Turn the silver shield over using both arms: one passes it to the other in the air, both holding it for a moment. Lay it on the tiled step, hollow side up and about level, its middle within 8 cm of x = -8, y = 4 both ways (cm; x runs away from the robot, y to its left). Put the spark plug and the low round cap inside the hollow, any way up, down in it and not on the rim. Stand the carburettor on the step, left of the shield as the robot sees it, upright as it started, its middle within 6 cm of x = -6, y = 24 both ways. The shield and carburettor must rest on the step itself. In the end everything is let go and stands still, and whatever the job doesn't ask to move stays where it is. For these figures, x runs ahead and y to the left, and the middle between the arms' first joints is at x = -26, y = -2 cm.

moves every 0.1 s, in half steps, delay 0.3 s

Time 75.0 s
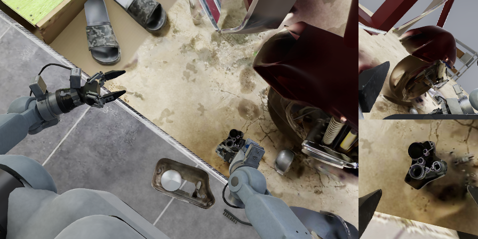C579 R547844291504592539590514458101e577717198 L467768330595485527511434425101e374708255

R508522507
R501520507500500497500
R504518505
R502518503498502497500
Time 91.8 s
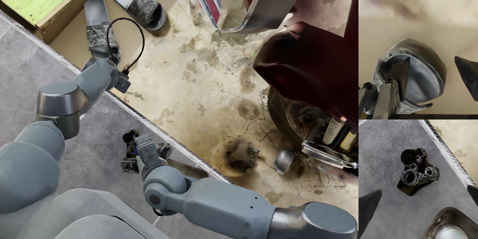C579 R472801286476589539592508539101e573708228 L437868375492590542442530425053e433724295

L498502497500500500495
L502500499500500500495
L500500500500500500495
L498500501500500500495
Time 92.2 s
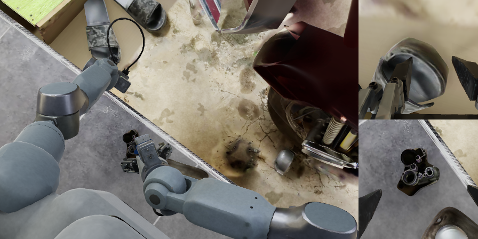C579 R472801286476589539592508539101e573708228 L436868375492590542441530425047e433724295

L498500501500500500495
L501500502500500500495
L503500500500500500495
L503500500500500500495
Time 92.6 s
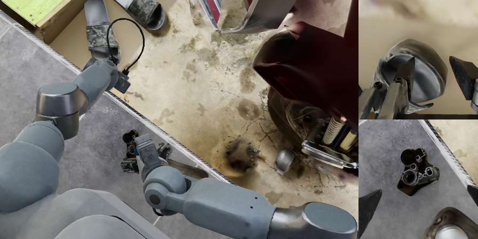C579 R472801286476589539592508539101e573708228 L436868375492590542441530425041e433724295

L503500500500500500495
L502500499500500500495
L502500499500500500495
L502500499499500498495
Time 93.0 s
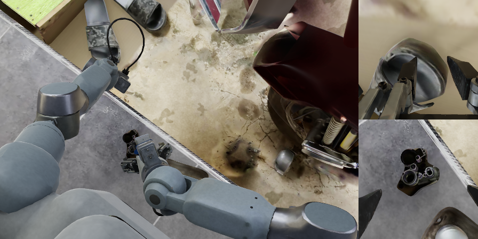C579 R472801286476589539592508539101e573708228 L436868375492590543441530425036e433724295

L496500498500500500495
L496500498500500500495
L496502498500500500495
L497500500500500500495
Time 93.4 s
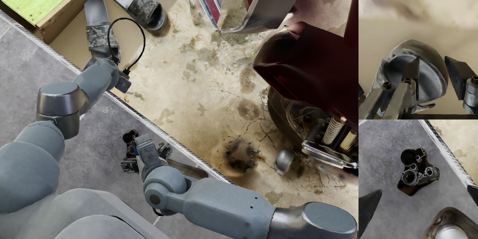C579 R472801286476589539592508539101e573708228 L437868376492590543441530425030e433724295

L497500500500500500495
L500500500500500500495
L500500500500500500495
L500500500500500500495
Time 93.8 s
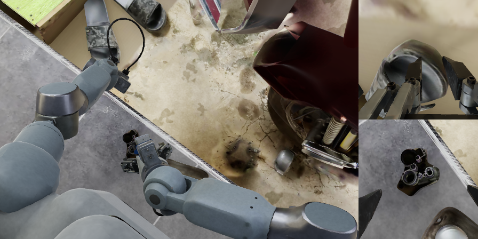C579 R472801286476589539592508539101e573708228 L436868375492590543441530425024e432724295

L500500500500500500495
L500500500500500500495
L500500500500500500495
L500500500500500500495
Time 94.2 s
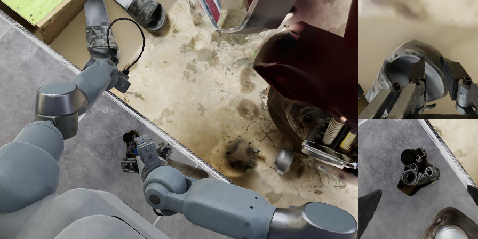C579 R472801286476589539592508539101e573708228 L436868375492590543441530425019e432724295

L500500500500500500495
L500500500500500500495
L500500500500500500495
L500500500500500500495
